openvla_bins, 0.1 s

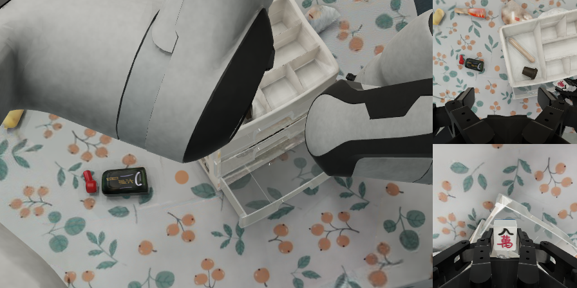R 181 -8 839, -19 32 93, -44 82 -37, 30. L -15 -62 620, -6 23 97, 95 -30 13, 85. Camera 876, 0 -41 -91

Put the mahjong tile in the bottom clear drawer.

123 131 127 128 134 141 0 128 128 128 128 128 128 254
